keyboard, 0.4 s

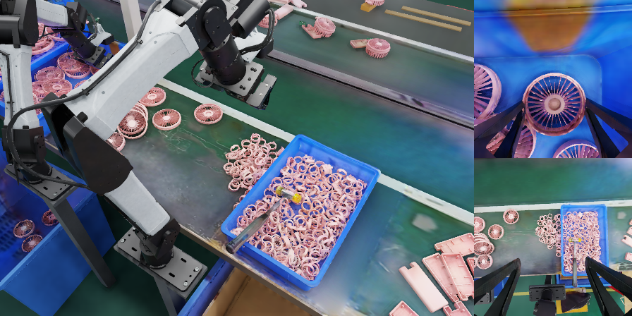R 12 456 572, 26 89 38, 82 1 -57, 98. L -478 751 1093, 22 92 33, 86 -2 -51, 89. Camera 775, 0 75 66, 100 0 0

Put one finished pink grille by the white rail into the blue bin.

L> d1 z10
